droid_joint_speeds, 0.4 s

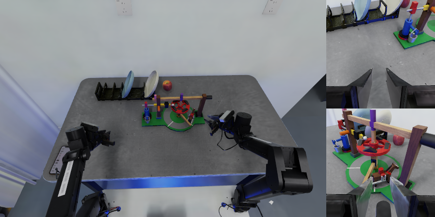R joints -6 85 35 25 -45 -19, 388 -216 134, 70 64 -32, 68 -73 0, 28. L joints 17 57 35 -18 28 22, 307 304 149, 78 -27 -57, -32 -95 0, 21. Camera -106 49 832, 63 -3 -78, -4 -100 1

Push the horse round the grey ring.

[0.00, 0.00, 0.00, 0.00, 0.00, 0.00, 0.69, 0.00, 0.00, 0.00, 0.00, 0.00, 0.00, 0.76]
